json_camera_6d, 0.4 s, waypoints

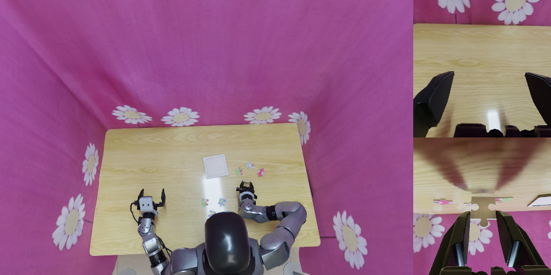R 185 210 1121, 12 -47 87, -99 -16 5, 28. L -231 233 1046, 1 -75 66, 100 -1 -3, 82. Camera 1151, -1 -39 -92
{"right": {"position": [0.185, 0.210, 1.121], "rotation": [-0.119, 0.867, 0.484, -0.985, -0.163, 0.049], "gripper": 0.028}, "left": {"position": [-0.231, 0.233, 1.046], "rotation": [-0.025, -0.662, -0.749, 1.000, -0.009, -0.025], "gripper": 0.082}}

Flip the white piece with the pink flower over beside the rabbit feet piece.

{"right": {"position": [0.187, 0.209, 1.123], "rotation": [-0.070, 0.830, 0.554, -0.989, -0.130, 0.071], "gripper": 0.016}, "left": {"position": [-0.231, 0.232, 1.047], "rotation": [-0.026, -0.661, -0.750, 1.000, -0.010, -0.026], "gripper": 0.082}}
